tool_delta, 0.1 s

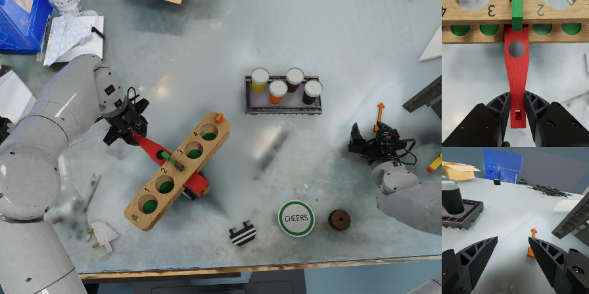R 423 960 407, 2 46 89, 99 -12 4, 59. L -221 922 358, 20 97 -16, -61 -1 -79, 24. Camera 1026, 0 94 34, 100 0 0

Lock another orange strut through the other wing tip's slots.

R480524503487492516501 L500500500500500500476
